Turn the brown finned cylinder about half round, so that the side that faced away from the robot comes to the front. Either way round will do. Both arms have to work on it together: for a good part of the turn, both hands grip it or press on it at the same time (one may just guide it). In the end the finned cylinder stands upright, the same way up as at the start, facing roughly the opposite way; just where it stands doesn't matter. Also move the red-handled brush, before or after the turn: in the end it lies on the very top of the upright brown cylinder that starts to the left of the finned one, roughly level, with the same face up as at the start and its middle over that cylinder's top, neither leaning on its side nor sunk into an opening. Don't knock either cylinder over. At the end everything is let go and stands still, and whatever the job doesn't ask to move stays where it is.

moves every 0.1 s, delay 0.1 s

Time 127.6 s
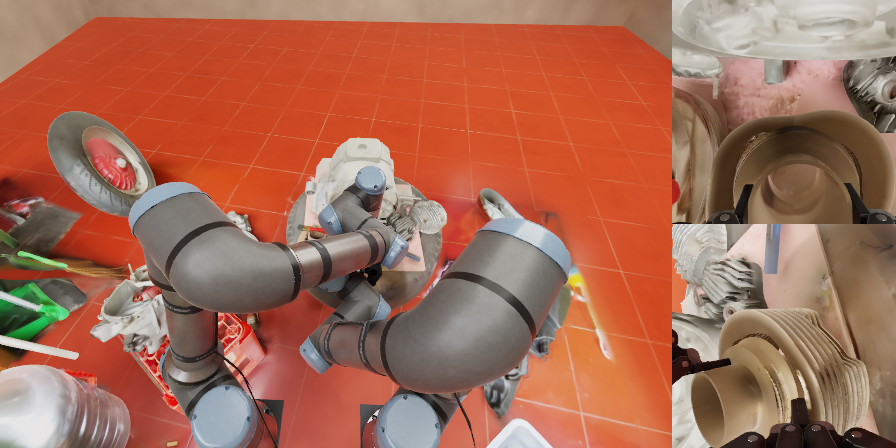C550 R512717398525571566476571434000 L517714413500598522600501496062

L501497502
hold
hold
hold
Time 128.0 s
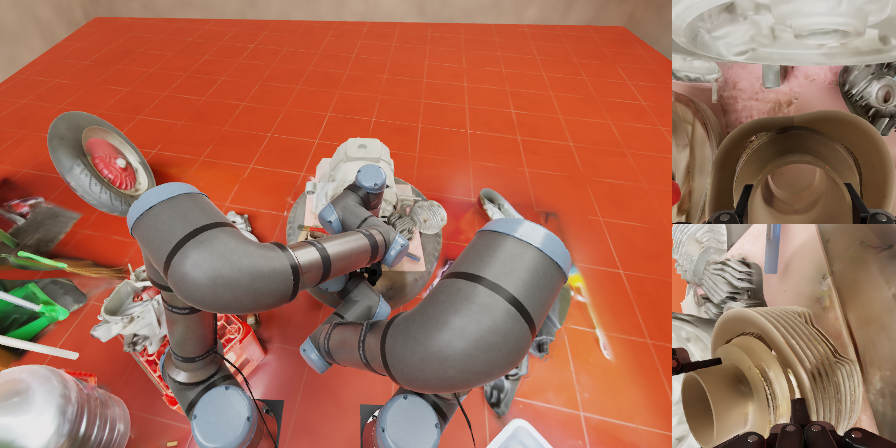C550 R512717398525571566476571434000 L517712414500597523600501496062

hold
L500502499
L500502499
L500502499
L500502499
L500502499
L500502499
R502500499 L501502497
R503500497500498500500 L501502496499498500490
R506500493 L504501493
R508501490 L505500491499496500490
R510501487500497500500 L507500488500495500490
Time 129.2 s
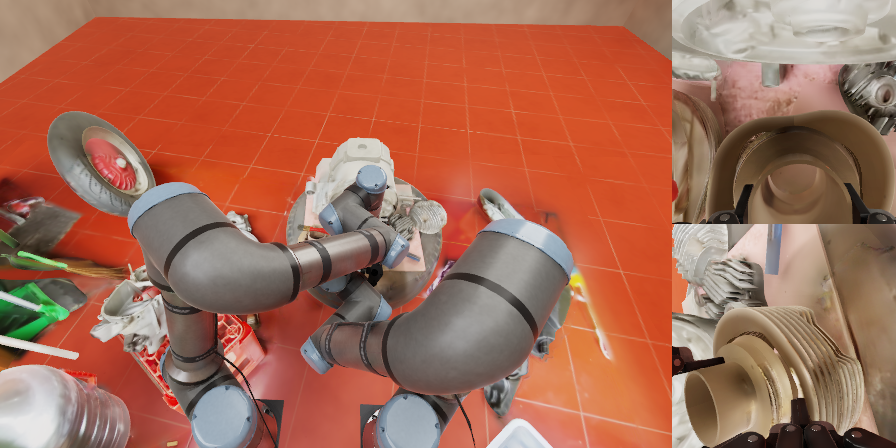C550 R513717397525571567476571434000 L518713413500597522600501497062

R511501486501497500500 L508499487500495500490
R510501487501496500500 L507498488500494500490
R509502488501495499500 L506497490500493500490
R507502491501494499500 L504497493500491500490
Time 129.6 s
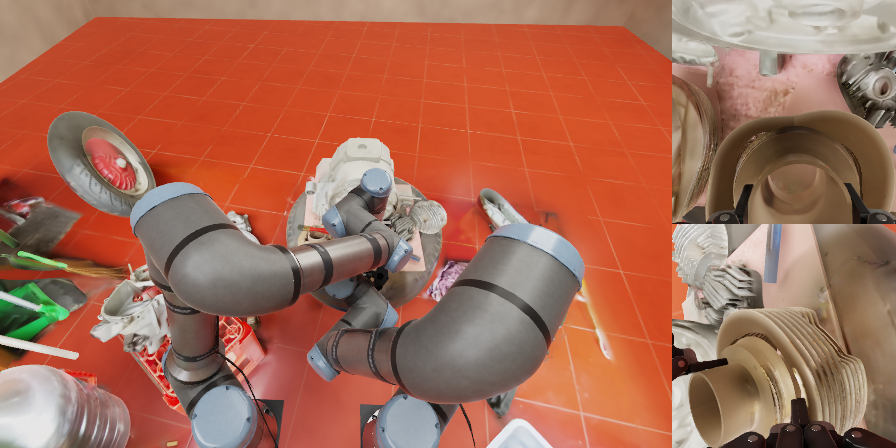C550 R515717395523570567478571434000 L519713411499598522600501501062

R506503493501493499500 L502498496500490500490
R506503495501492499500 L501497498500488500490
R507503497501491500500 L501497499500486500490
R508503497501490500500 L501496501500485500490
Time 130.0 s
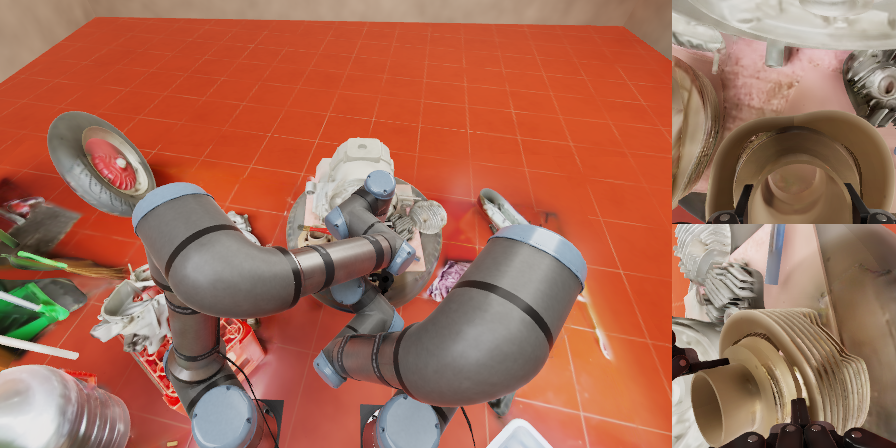C550 R517717393520569569482572433000 L520713409497598521600501509062

R508503498501490500500 L501497501499484500490
R508503498502489499500 L501498501499484500490
R508503498502489499500 L501498501499484499490
R508502498502489499500 L501498501499483499490
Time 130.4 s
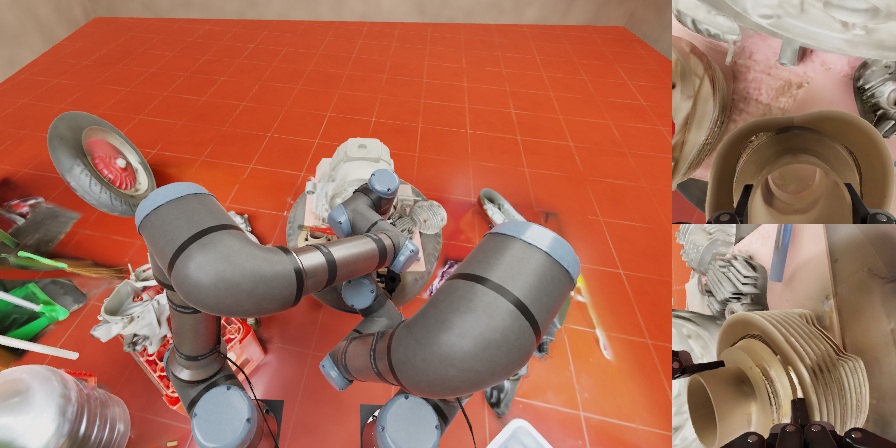C550 R519717393514568572487573433000 L520713409494598520598501522062

R508502499502489499500 L500499501499483499490
R508502499502490500500 L500499501499483500490
R508502499502490500500 L500499501499483500490
R508502499502490500500 L500498501500483500490
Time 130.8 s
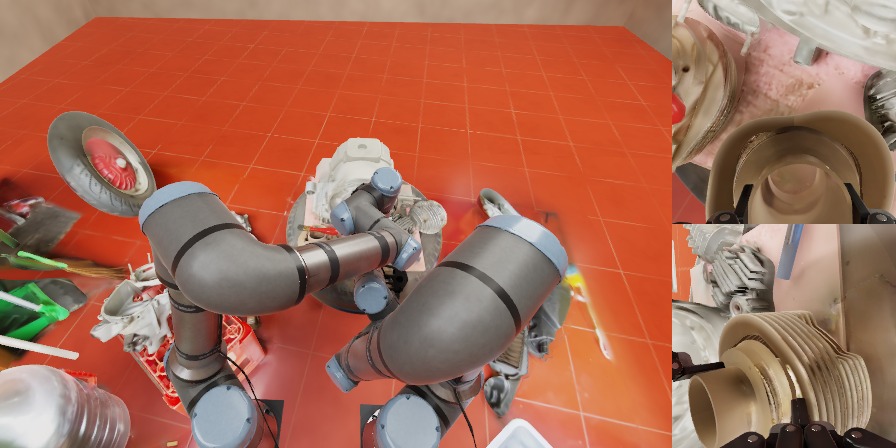C550 R521717393508567574494574433000 L520713409492598518594501535062

R508502499502489500500 L501498501500483500490
R508502499502489499500 L501498501500484499490
R507502500501489499500 L501498501500484499490
R507502500501489499500 L501498501500484499490
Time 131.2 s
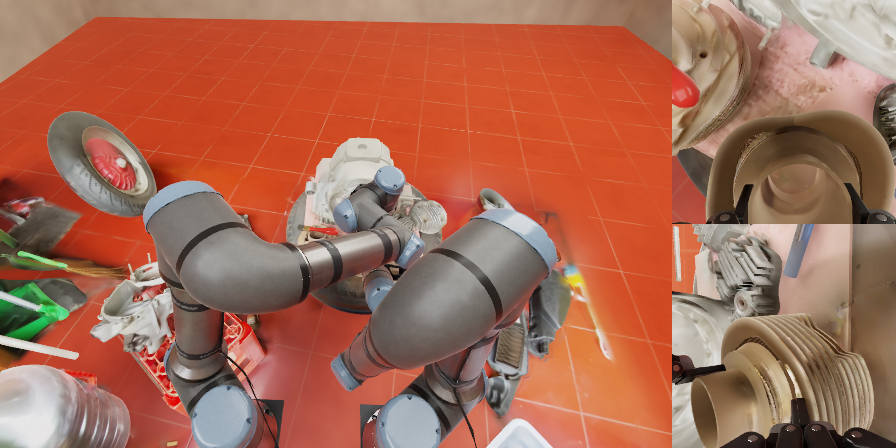C550 R522718393501565576499576435000 L520713409489598517588501548062

R507502500501489500500 L501498501499483499490
R507502501502489500500 L501498500499483499490
R507502501502489500500 L501498501499483499490
R507502501502489500500 L501498501499483499490
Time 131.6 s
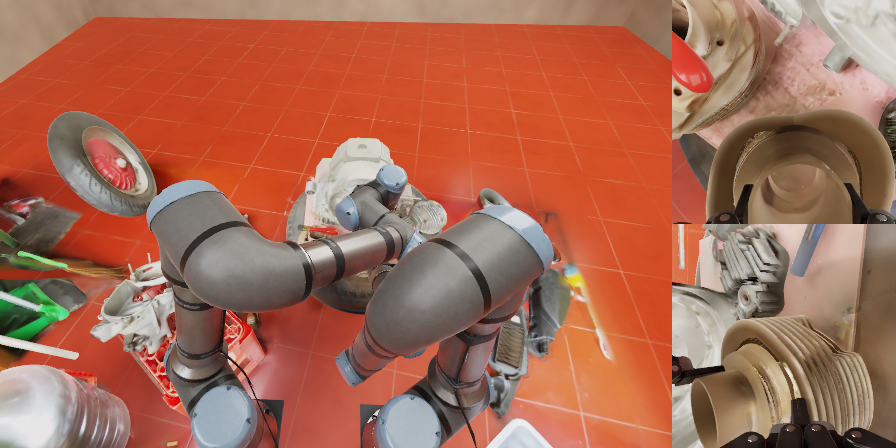C550 R524718393495564576505576436000 L520713409488598515580501560062

R507502502502489500500 L500498501499482499490
R508502502502488500500 L500498501499481499490
R508502502502487500500 L500498501500480499490
R508502503502487501500 L501498500500480499490
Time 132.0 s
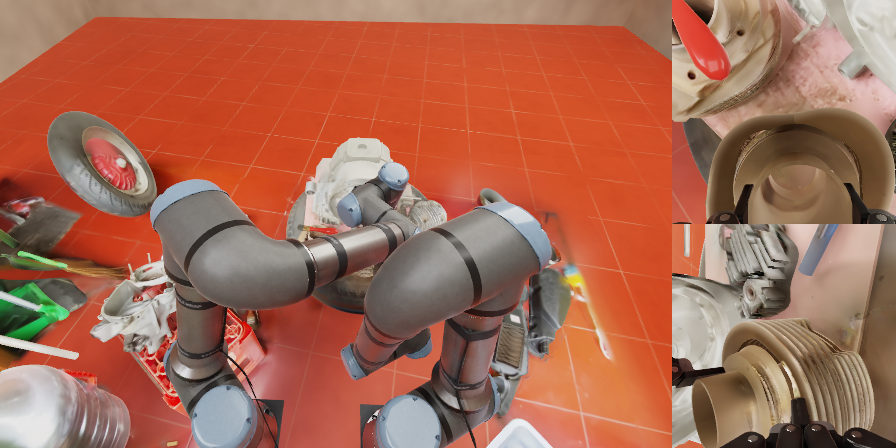C550 R526718394487563577511578438000 L520713409486598512571501571062

R508502503502487501500 L501498500500479499490
R508501503502487501500 L501498501499479499490
R508501504502486501500 L501498501499479499490
R508501504503486501500 L500498501499479499490
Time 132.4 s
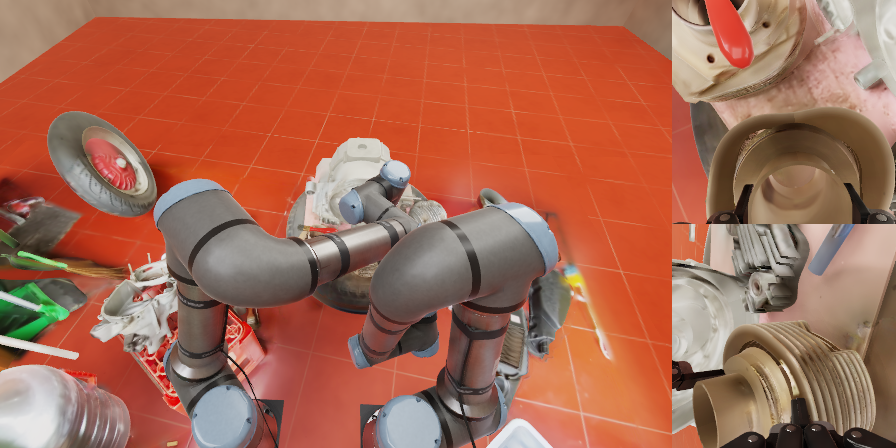C550 R528718395479561576517579441000 L520713409485598510558501582062

R507502504503486501500 L500498501499479499490
R507502505503486501500 L500498500500479499490
R507502505502487501500 L500498500500479499490
R507502505502487501500 L501498501500479499490
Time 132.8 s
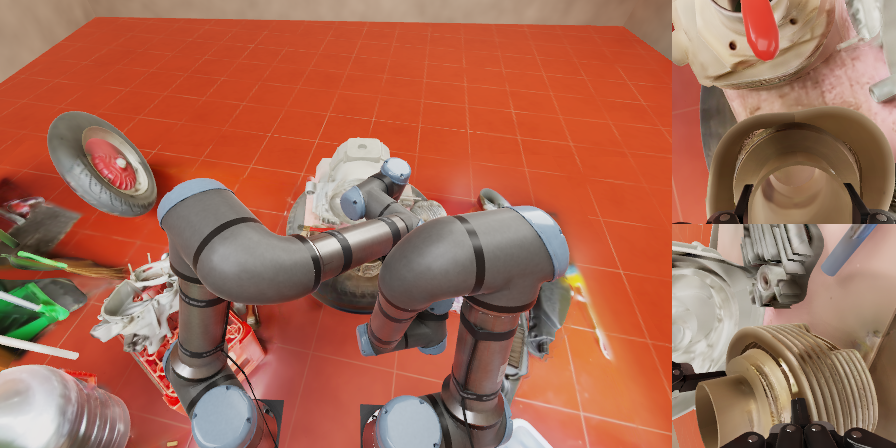C550 R530718396470559574523580445000 L520713409484598506543501590062

R507502505502487501500 L501498501500479498490
R507501505502487501500 L501498501500479498490
R507501505502486501500 L501498501500479498490
R506501506502486501500 L501498500500478498490
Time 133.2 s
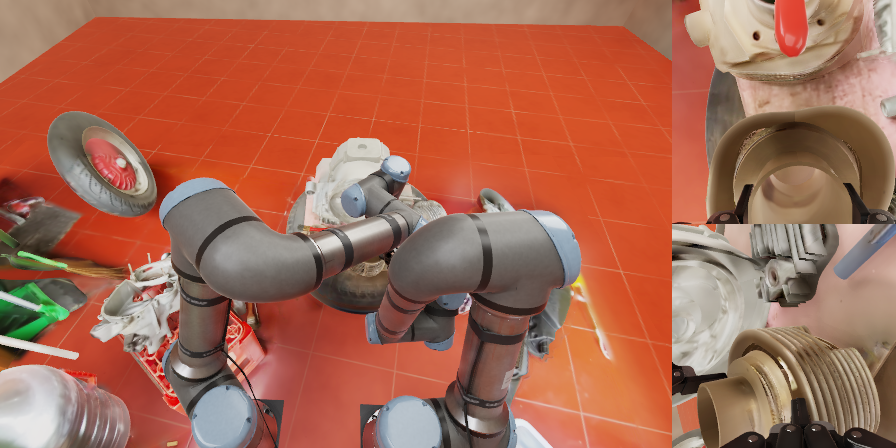C550 R531718398461558572528582450000 L520713409484599504526501596062

R506501506502486501500 L500498500499478499490
R506501506502486501500 L500498500499478499490
R505502507502487502500 L500498501499479499490
R505502507502487502500 L501498501500479499490
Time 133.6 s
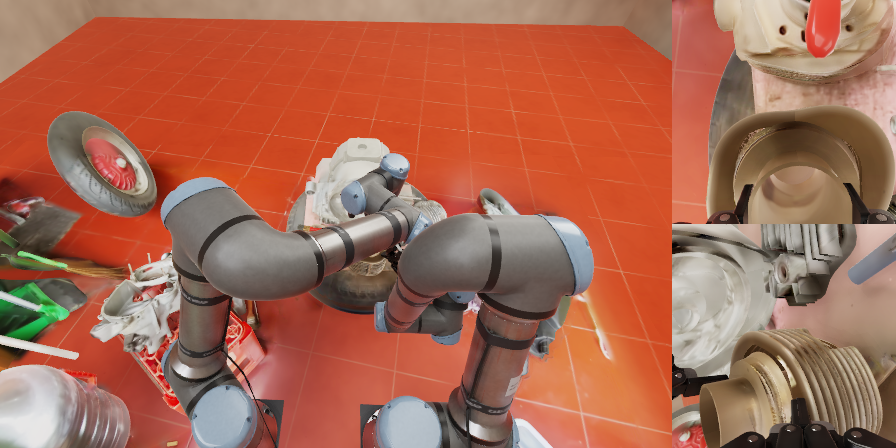C550 R533718399453556568533583455000 L520713409484599500508501600062

R505502507501487502500 L501498501500479499490
R505502507501487502500 L501498501500479498490
R504501507501486502500 L501498501500479498490
R504501507501486502500 L501498501500479498490
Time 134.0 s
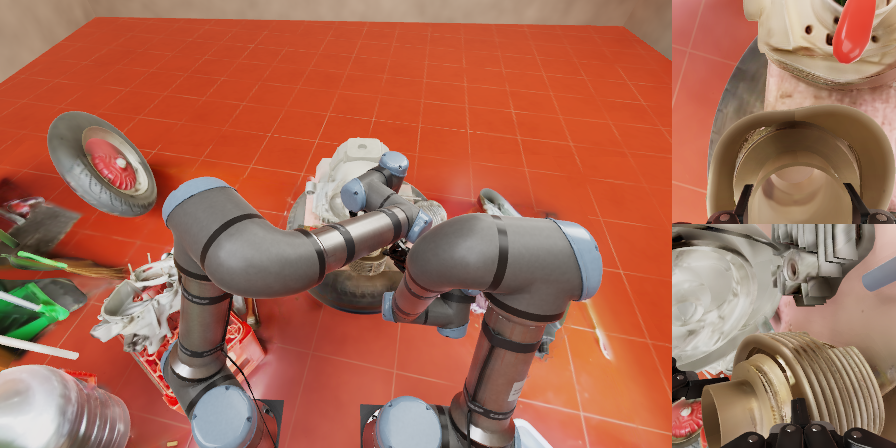C550 R534718401445554563536584460000 L520713409485599498491501600062

R504501507502486502500 L501498501500479498490
R503501508502486502500 L501498500500479499490
R503501508502487502500 L500498500500478499490
R503501508501487502500 L500498500500478499490
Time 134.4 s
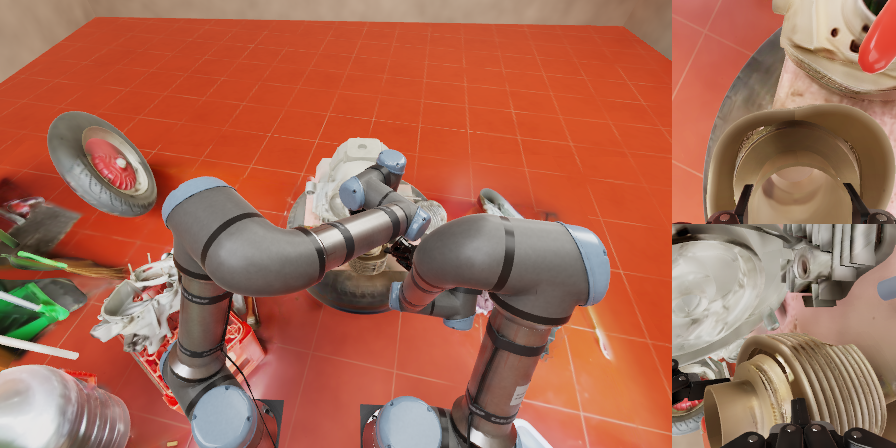C550 R535718403437552557540585466000 L520713409487599495474501597062

R503501508501487502500 L500498500501478499490
R502501508501487503500 L501498501501479499490
R502501508501487503500 L501498501500479499490
R501500509501487503500 L501498501500479499490
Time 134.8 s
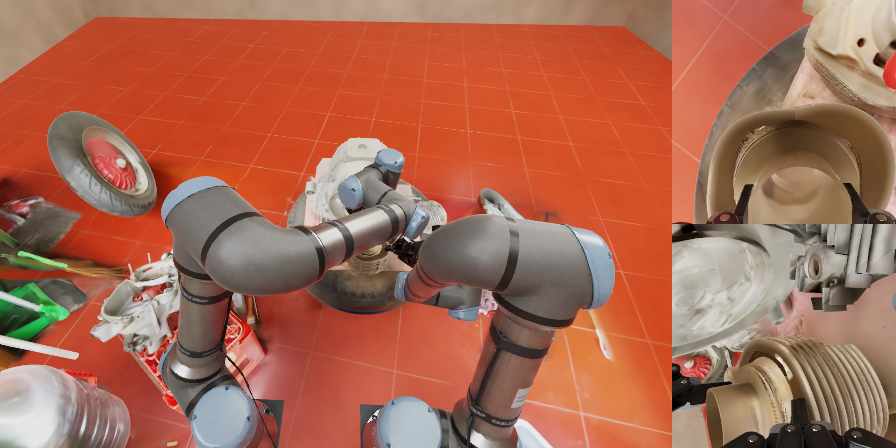C550 R535718405430551551542586471000 L519713408488599494457501590062

R501500509501486503500 L501498501500479499490
R501499509501486502500 L501498501500479499490
R501499509501486502500 L501498501500479500490
R501499509501487502500 L500498501500479500490
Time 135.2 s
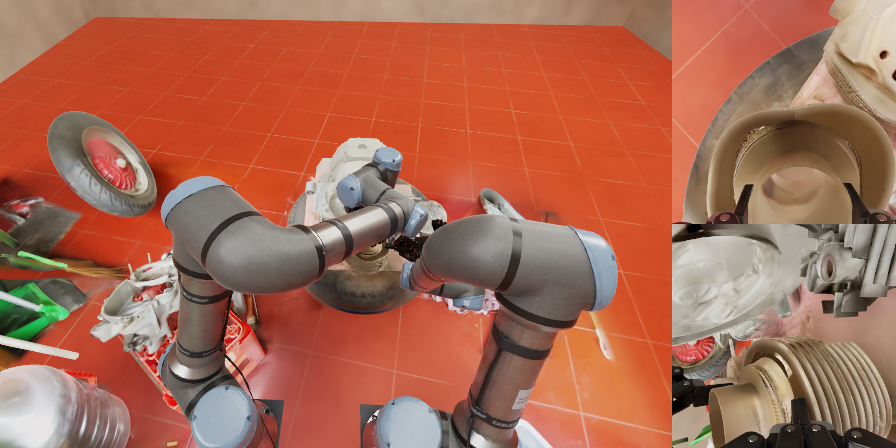C550 R536718408424549543543587477000 L520713409490599492442501582062

R500499509501487503500 L500498500500479500490
R500499509501487503500 L500498500500478500490
R499499509501487503500 L500498500500478500490
R500497506501490502500 L500498500500477500490
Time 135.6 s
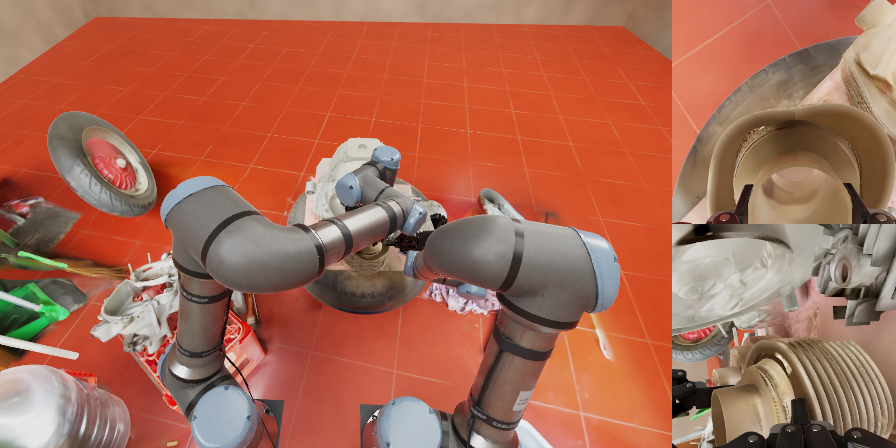C550 R536718410419547534544588482000 L520713409491599491429500570062

R501495504500493502500 L500499500500476500490
R503493501500496501500 L501499500500474499490
R505490499 L501499500500473499490
R505490499 L501499501500476499490
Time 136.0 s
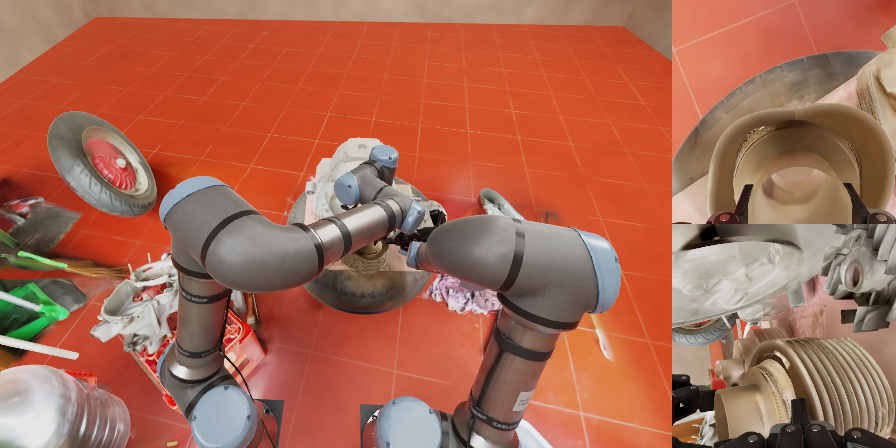C550 R536717411416546529543589485000 L520713409493599490416500555062

R506490498 L500499500499478500490
R506490498 L499499500499481500490
R506490498 L500499500499482500490
R505490498 L500499500499484500490
